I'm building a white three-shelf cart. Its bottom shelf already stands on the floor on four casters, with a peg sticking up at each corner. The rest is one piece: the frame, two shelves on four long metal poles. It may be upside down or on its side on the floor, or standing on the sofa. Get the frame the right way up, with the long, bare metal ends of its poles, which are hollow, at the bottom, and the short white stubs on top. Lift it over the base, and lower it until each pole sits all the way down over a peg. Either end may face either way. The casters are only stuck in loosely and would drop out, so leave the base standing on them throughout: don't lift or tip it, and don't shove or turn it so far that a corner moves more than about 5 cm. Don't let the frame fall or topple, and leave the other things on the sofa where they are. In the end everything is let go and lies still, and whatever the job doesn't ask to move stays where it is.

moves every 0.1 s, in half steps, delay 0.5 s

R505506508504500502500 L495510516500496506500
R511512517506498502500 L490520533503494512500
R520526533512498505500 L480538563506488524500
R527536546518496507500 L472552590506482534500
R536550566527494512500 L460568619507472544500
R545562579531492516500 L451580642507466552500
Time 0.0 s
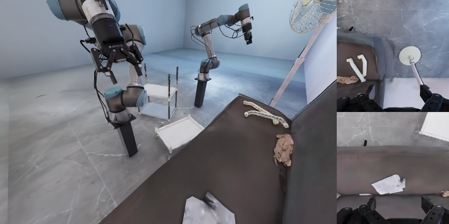C537 R468543341535588467570499572088 L691540568536588468567500574088

R550568591535490520500 L444586652508458558500
R553568597536488522500 L440588656508454560500
R553568601536488524500 L436586653506448560500
R551566603536486524500 L436586649504446560500
R551564603536486526500 L433584643502444558500
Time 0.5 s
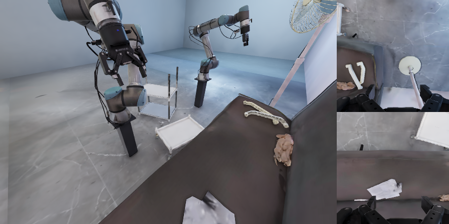C537 R472548347533592476568495573088 L687548581524593473560508580088

R549560603536484528500 L433584639500442556500
R549558603534484528500 L431582635498440554500
R549556603532482530500 L431582631497438552500
R549554601532482530500 L426582629497436550500
R547552601530482530500 L424584627495436550500
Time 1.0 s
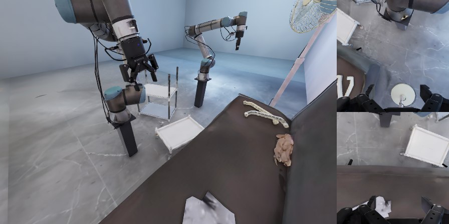C537 R480558362523597496564488575088 L678561604500598480533519592088

R547550603530482530500 L418586628495434548500
R547548603528480532500 L414588628493434547500
R547548603528480532500 L404592629493434547500
R547548603528480532500 L396596629491434545500
R549548605528482532500 L380600630491434545500
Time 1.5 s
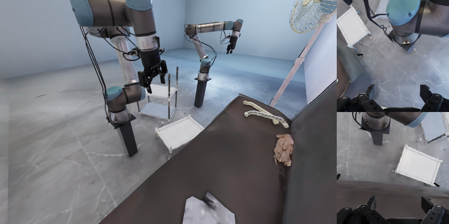C537 R488567378507599515560484579088 L668573624480595476496524597088

R549548605526482534500 L368606629489434543500
R549550607526482534500 L352608624489436541500
R547550607526482536500 L340610619487438539500
R547552607524484536500 L327608608486444535500
R545552607522484537500 L320608598486448533500
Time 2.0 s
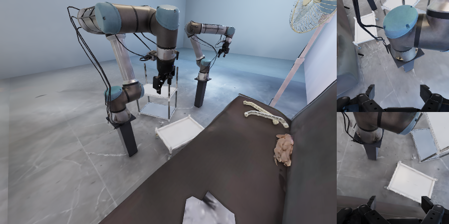C537 R495574393489595530554481582088 L654587644468588464458521588088

R545554609522484537500 L311606585486456529500
R546554611522484537500 L305606575486460525500
R546554613522484537500 L300604564485466521500
R548554613520486535500 L295604554485468519500
R548554615520486535500 L292602544487474515500
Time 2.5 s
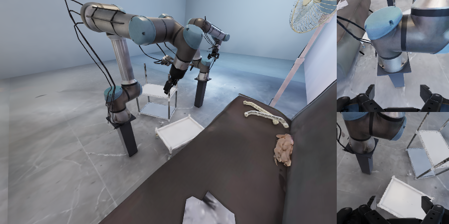C537 R502582409469586540551479584088 L632603663465578448429514569088

R548554615520488533500 L290602534487476513500
R546556615520490533500 L289602526489480509500
R542556615518490531500 L287602520488484507500
R540558616518492531500 L288602514490488505500
R536560618516492531500 L288604510490490505500
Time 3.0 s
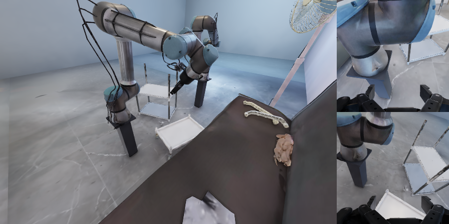C537 R509590426451574546548478585088 L602619674467570436415508553088

R534562618516494529500 L288604504492492503500
R530564618516494529500 L288606500492494503500
R526564619514496529500 L287606494494496502500
R522566617514496529500 L289608490
R518568617512496529500 L288610484
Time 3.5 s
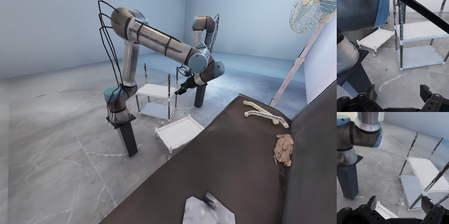C537 R516599445436558550547478585088 L568636678471564429410507544088

R516570617510498529500 L290610480496500500500
R512570615510498529500 L290612476
R508572616508498528500 L292612472496502502500
R504574614508498528500 L293612468
R500576614506498528500 L295614464
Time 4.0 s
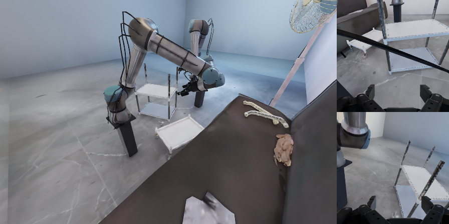C537 R520608461428545552548478585088 L539650678471562427409508542088

R496576613506500528500 L297614457498504504500
R494578613504500528500 L298616451
R489578611504500528500 L300616445498504506500
R485580609504500526500 L302616441498504506500
R481582609502500526500 L303616435496502506500
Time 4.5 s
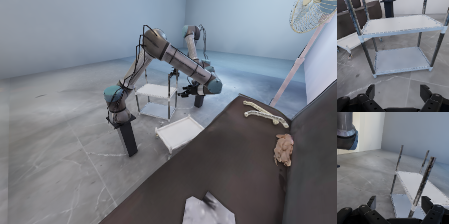C537 R521620480421530553550482585088 L505668674470561426410508542088

R479582608502500526500 L305618429496502506500
R475584606500502526500 L308618423496502506500
R471584604500502526500 L310618418498502506500
R467584602500502524500 L314618412499502508500
R463586601498502524500 L315618408499502508500
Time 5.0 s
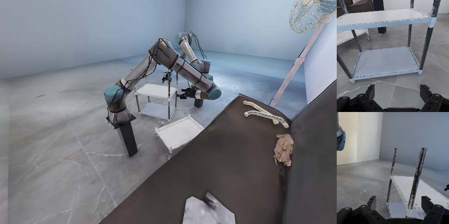C537 R520630495418519554552486584088 L477684667468559426410506544088

R460578593497502520500 L332610411499502508500
R459572583497502518500 L348602414499502508500
R464558569497502514500 L377586426
R468546556499502512500 L402572436
R478532538499500508500 L433548456
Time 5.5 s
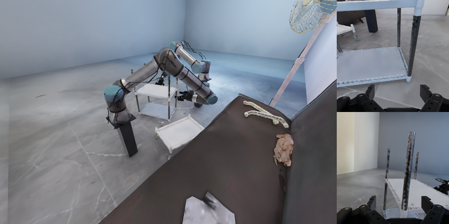C537 R516642510416508554554493584088 L449702656465558426411503545088

R486520523 L460532473
R493512513 L479518483
R496506506 L489510493
R498504504 L496506496
L498502498
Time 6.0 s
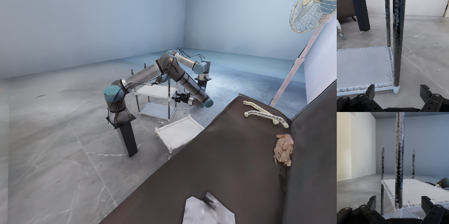C537 R510651521417501555555499583088 L429715645462556426411500546088

hold
hold
hold
hold
hold
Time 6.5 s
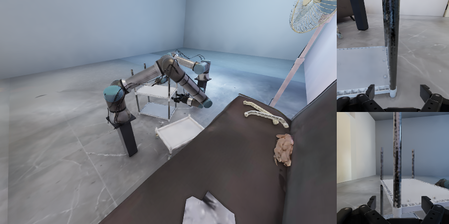C537 R509653523416501555555500584088 L426717643462556426411500546088

R487500509 L497516480
R471502518 L493530460
R450504533500500500484 L484546439500500500484
R435502544500500500484 L477558425500500500484
R431500547500500500470 L473558426500500500470
R431500547500500500471 L471554430500500500471
R444498538500500498473 L476542445500500500472
R458498529500500498475 L483530459500500500475
R473498518500500498460 L488520475500500500460
R485498511500500500460 L493512484500500500460
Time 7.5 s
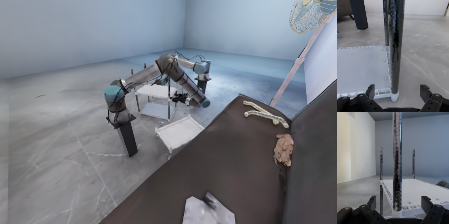C537 R503654527416500555555500584073 L424723636462556426411500546074

R490498507500500500460 L495506490500500500460
R494498504500500500460 L498504494500500500460
R496496502500500500470 L498502496500500500468
R498496502500500500478 L500500498500500500477
R498490502500500498477 L500494498500500500477
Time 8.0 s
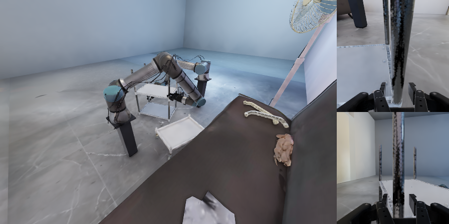C537 R496654532416500555555500584046 L421728629462556426411500546046

R500482502500500498477 L500488498500500500477
R500468502 L502472498
R500456500 L500458498
R500450500 L498448498
R500448500 L496442500
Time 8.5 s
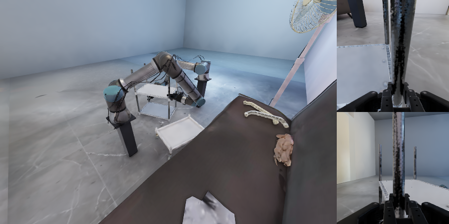C537 R496654532416500555555500584023 L421728629462556426411500546023

R500460500 L496454500
R500472500 L496466500
R500482500 L496478500
R500490500 L496486500
R498492500 L496490500
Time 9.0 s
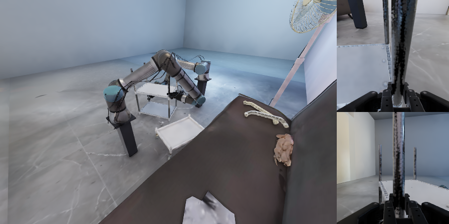C537 R496648532416501555555500584023 L421724628462556426411500546023

R498494500 L496490500
R498496500 L496492500
R500496500 L496492500
L496492500
L496494500
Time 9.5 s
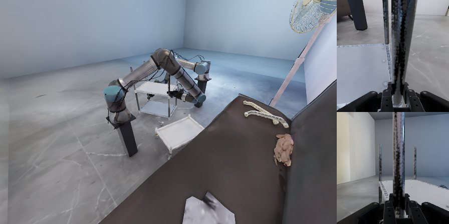C537 R496646532416501555555500584023 L421721628462556426411501546023

L498496500
hold
hold
hold
hold
R500486500 L502488500
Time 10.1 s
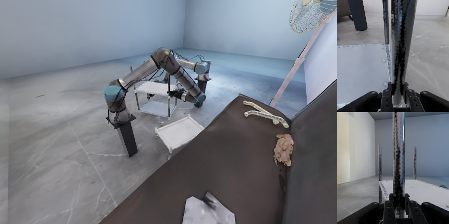C537 R496645532416501555555500584023 L421720628462556426411500546023

R500472500 L502474500
R500446498504500498490 L508446505504500496490
R498426494508500493490 L515422511508500493490
R493408486515500485490 L534396526515500485490
R489396479523502478490 L551378539522500476490
R482394469532502466490 L578360555532500466490
R477396459539504457490 L599350566539502457490
R475410452545504451490 L615346572545504449490
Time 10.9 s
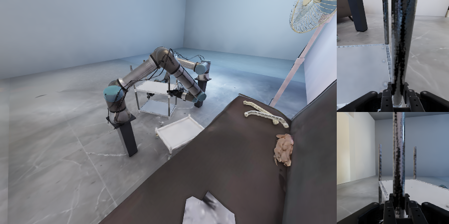C537 R496641532416501555555499584023 L421716629462557427411500546023

R472424448549506447490 L627344576548506445490
R470440446550506443490 L635346573550508443490
R470454444550508441490 L639346569550508441490
R468468444548510441490 L642346561550510441490
R468478444548512439490 L644344555548512439490
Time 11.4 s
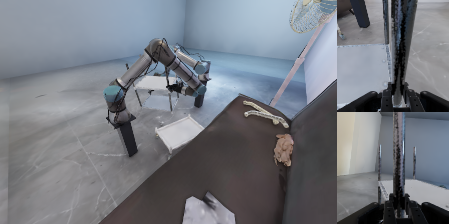C537 R493624527418507556553474581023 L432694637474574438412509547023

R470486444548514439490 L645338544548514439490
R470492444546516439490 L647334536548516439490
R474498446546518439490 L648330524546518439490
R476502445544520439490 L649326514546518439490
R480504445542520441490 L648322500544520439490
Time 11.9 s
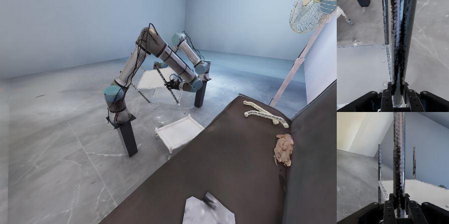C537 R489617520423515562545443569023 L450673646495591458418521554023

R484506445542522441490 L647320486542520439490
R488506443540524441490 L644318472540522441490
R490508443538524443490 L642318458538522443490
R496508440534526444490 L639322445534524444490
R498508438532526444490 L636324431532524446490
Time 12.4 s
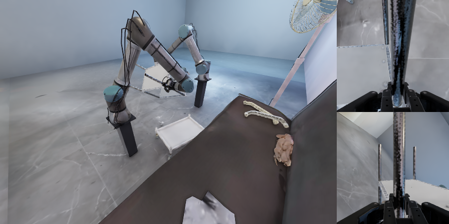C537 R485617511435522573527417549023 L472648650523595480432530567023

R504506434530528446490 L633328417530526446490
R505506431528528446490 L630330405529526448490
R509504427527530448490 L627334391527528448490
R513502423525530448490 L622340382525528448490
R515500419523530450490 L618346370523528450490
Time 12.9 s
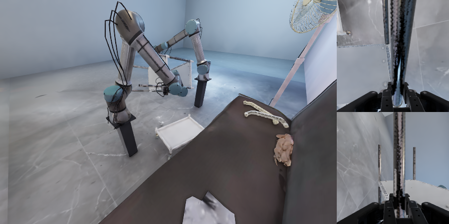C537 R483618502451523584505404529023 L493621645549587494451534580023

R518498415521530451490 L615350362521530451490
R520496408517532453490 L610356352519530451490
R520496404515532453490 L606362345517530453490
R521494398513532453490 L601368335513530453490
R523492394511532453490 L597372329511532453490
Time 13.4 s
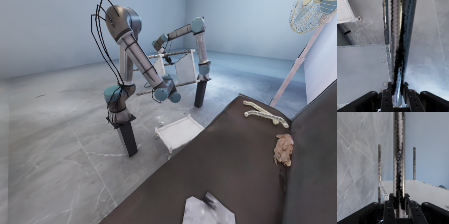C537 R484618491470521593481403516023 L512596630571571496472532590023

R525490388509532453490 L592378323509532453490
R524488384507532453490 L588384318507532453490
R526488376505534454490 L582390312505534452490
R528488372503534452490 L579396306503534452490
R529488364501536450490 L573404303501534450490
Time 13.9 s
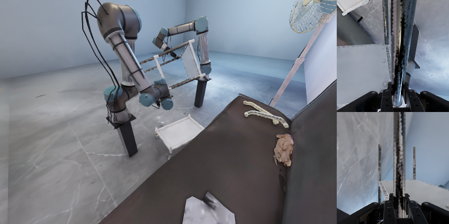C537 R488617475493518598457411513023 L530573605586550488497528596023

R531490360499536450490 L571408299499536448490
R532492352494538446490 L564418293496538444490
R534496345492538444490 L562428291492538442490
R534504343488540441490 L552444296490540439490
R534510343486540439490 L547458302486540437490
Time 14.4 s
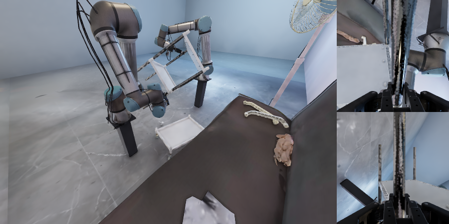C537 R492616458512516598441422519023 L542558579592530475517525595023

R532520354484540437490 L536478319484540435490
R531530362480540437490 L529494334482540435490
R528542376478540437490 L521516358480540435490
R525550388476540437490 L516534375478540437490
R518562405474538442490 L511554399476538439490
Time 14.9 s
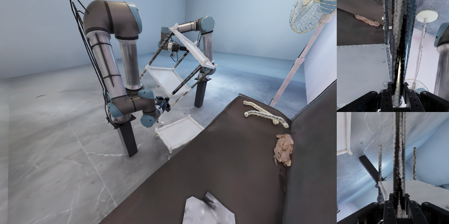C537 R498616433537512592425446538023 L553546545589498455545519587023

R515570419474536446490 L508568417476536443490
R510580437477532453490 L506582437479532451490
R507588453479528459490 L503592454481528457490
R504582470486520471490 L502588470488520469490
R503576482491514481490 L501580482493514478490
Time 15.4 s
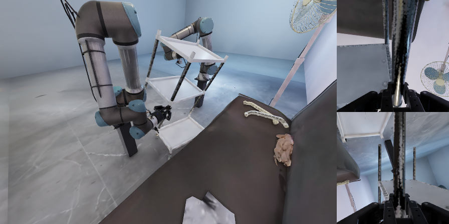C537 R502621415557507582422474556023 L557547526574467442565512575023

R501554492495508488490 L499558490495508486490
R500534496498504494490 L498538496497504492490
R500520500 L498522498
R500510500 L498512500
R500504502 L498508500
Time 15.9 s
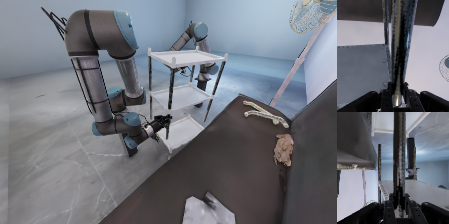C537 R503633407569502573427498569023 L558559517556447436577503564023

L498506500
L498504500
hold
hold
R504516500 L500516500
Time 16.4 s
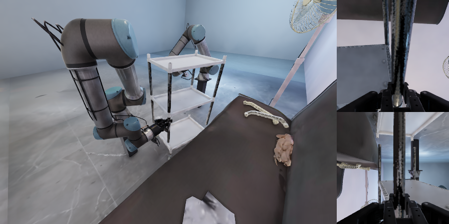C537 R503637407570501571429500570023 L558563517553444436578502563023

R510532495502500498490 L502528498500500496490
R516554493 L506548496
R521572491502500494490 L508562493500500494490
R520576493 L506566494500500494490
R516574493 L504566496500500494490
R510556497 L502550498
R506538498 L502534500
R504522500 L500520502
R502512500 L500510502
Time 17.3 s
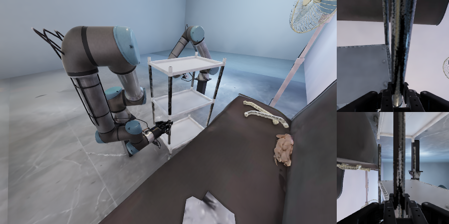C537 R505644406570500571429501570023 L559569516552444436578501563023

R500506500 L498506502
hold
hold
hold
hold
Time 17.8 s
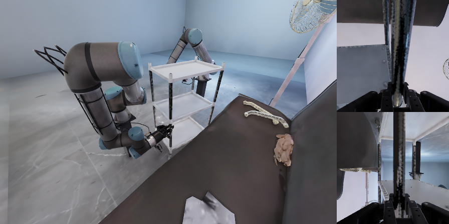C537 R506650405570499571429502570023 L559575515551443436578500563023

hold
hold
hold
hold
R502504500 L500502500
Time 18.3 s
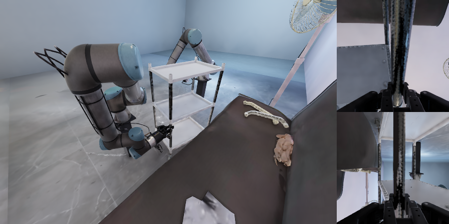C537 R506651405570499571429502570023 L559575516551443436578499563023

R502508498 L502506500
R502510498 L502508500
R502512498 L502512500
R502512498 L502512500
R502512498 L500512500
R502512498 L500510500
R502512498 L500510500
R502512498 L500510500
R502512498 L500510500
R502512498 L502512500
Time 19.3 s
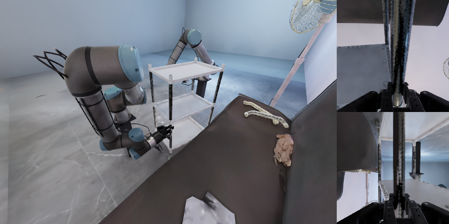C537 R506652405570498571429502570023 L559577516551442436578499563023

R502514498 L502512500
R502518498 L502516500
R502522498 L500518500
R502524498 L500520498
R502524498 L500522498
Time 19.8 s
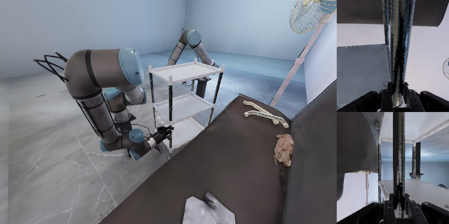C537 R506654405570498571429502570023 L559579516551442436578499563023

R502522498 L500520498
R502520498 L502520498
R502518498 L502516500
R502516498 L502514500
R502514498 L502514500
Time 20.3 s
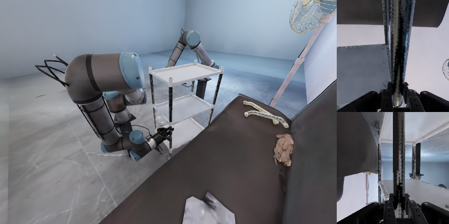C537 R506657405570498571429502570023 L559581516551442436578499563023

R502514498 L502512500
R502512498 L502510500
R500500500 L500500500
R500500500500500500490
R500498500
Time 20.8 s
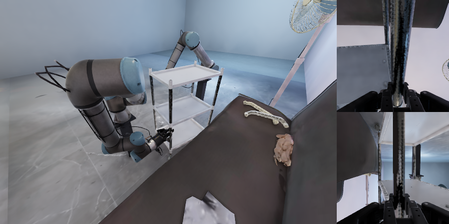C537 R506659405570498571429502570023 L559584516551442436578499563023

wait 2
R500498500500500500532 L500500500500500500532
R500498498500500500532 L500500500500500500532
R500498498500500500539 L500502500500500500539
R498498498500500500539 L500502502500500500539
R494500494500500500540 L496506506500500500540
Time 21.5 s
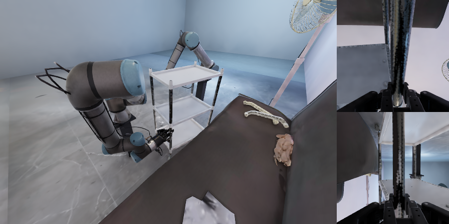C537 R507660405570498571429501570023 L559584516551442436578499563023

R489500489498500500527 L493510511500500500528
R474500476498500500525 L482522523500500500526
R461502460498500500525 L472534534500500500525
R446502445500500500515 L461548549500500498517
R435502432500500500512 L452558559500500498513
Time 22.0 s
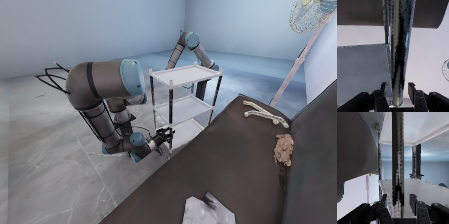C537 R506660405570498571429501570062 L559584516551442436578499563061

R431502430 L450560563
R431502430 L450560563
R448502447 L463546547
R466502464 L474532532
R481500479 L485520517
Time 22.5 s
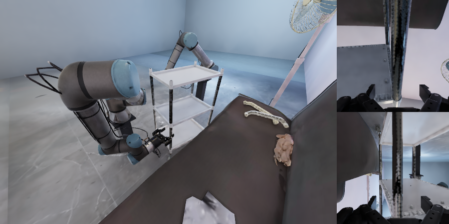C537 R501660400570498571429501570087 L555588521551442436578499563087

R489500491 L493510509
R496500496 L496506504
L498504502
hold
hold
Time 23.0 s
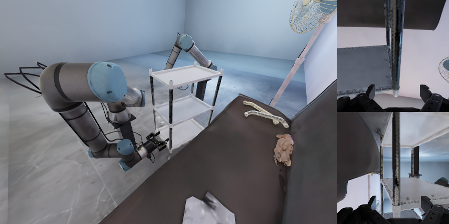C537 R493660392571498571429501571087 L549595528551442436578499563087

hold
hold
hold
hold
hold
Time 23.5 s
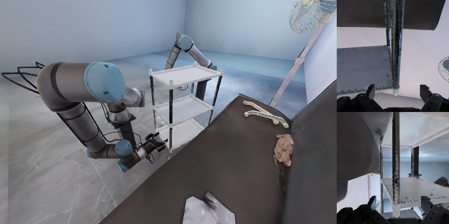C537 R492660391570498571429501570087 L549596528551442436578499563087

hold
hold
hold
hold
hold
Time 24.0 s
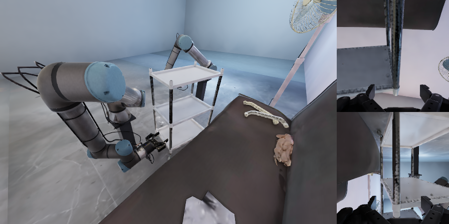C537 R493660391570498571429501570087 L549596528551442436578499563087

hold
hold
hold
hold
hold
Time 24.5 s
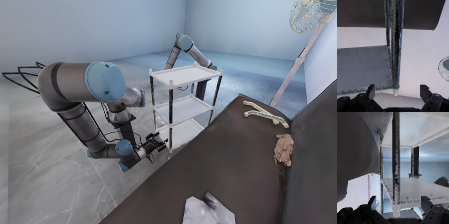C537 R493660391570498571429501570087 L549596528551442436578499563087

hold
hold
hold
hold
hold
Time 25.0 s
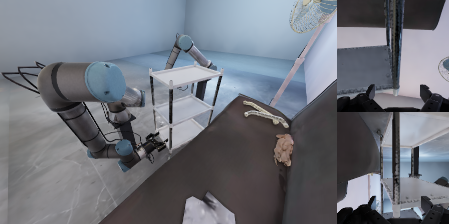C537 R493660391570498571429501570087 L549596528551442436578499563087

done
